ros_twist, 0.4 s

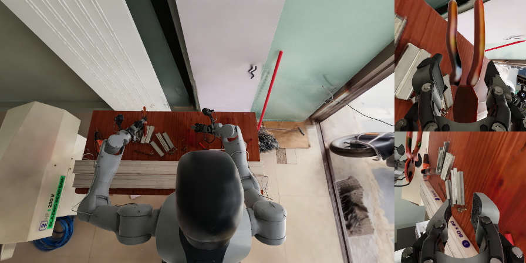R 508 48 129, 29 85 -44, 27 -51 -81, 30. L 535 360 161, 75 -41 -52, 25 -55 80, 58. Camera 70 7 1237, 35 2 -94, 0 -100 -2

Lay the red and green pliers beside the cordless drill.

right_twist: {linear: {x: -0.080, y: -0.050, z: -0.063}, angular: {x: -0.88, y: -0.33, z: 0.35}}
right_gripper: {position: 0.030}
left_twist: {linear: {x: 0.025, y: 0.281, z: -0.081}, angular: {x: 0.97, y: 0.30, z: 0.29}}
left_gripper: {position: 0.017}
